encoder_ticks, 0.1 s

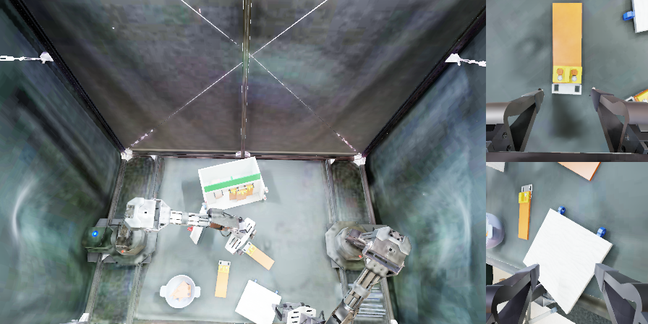R joints 59 11 28 -54 57 5, -240 -157 94, 27 64 -72, 5 -76 -65, 59. L joints 2 25 3 -11 50 -136, -12 -23 42, -13 -21 -97, -82 58 -1, 60. Camera -238 6 1242, 46 0 -89, 2 -100 2
2718,2169,2364,1435,2700,2110,59,2076,2331,2084,1919,2620,497,60

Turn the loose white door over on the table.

2776,2246,2303,1389,2756,2291,61,2076,2331,2084,1919,2620,497,61
